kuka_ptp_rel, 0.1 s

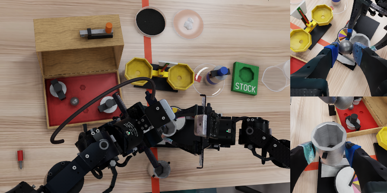R joints 28 39 -71 71 17 34 22, 233 -3 106, 11 91 -41, 99 -12 1, 40. L joints -18 -50 53 108 -43 -13 26, 250 28 162, 35 -70 -62, -88 -48 4, 21. Camera 152 207 873, 20 -20 -96, -4 -98 20

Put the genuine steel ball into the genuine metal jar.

R: GRIP(0.0)
L: PTP_REL {A1 0.31, A2 0.03, A3 0.32, A4 0.12, A5 0.76, A6 -0.31, A7 -0.88}
L: GRIP(0.0)
